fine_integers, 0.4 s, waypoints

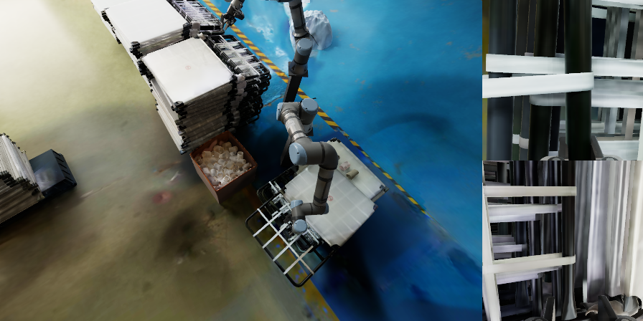R 619 -364 881, 52 24 -82, 63 54 56, 39. L 2 966 324, -13 -13 -98, -72 -67 19, 20. Camera 388 1268 1934, 2 -45 -89, -100 -7 2
61947,-36417,88068,11834,24075,6572,3858,157,96627,32420,27202,-11817,-1014,1986

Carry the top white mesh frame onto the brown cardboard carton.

61940,-36425,88043,11841,24082,6563,3845,120,96508,46228,28736,-12496,103,7
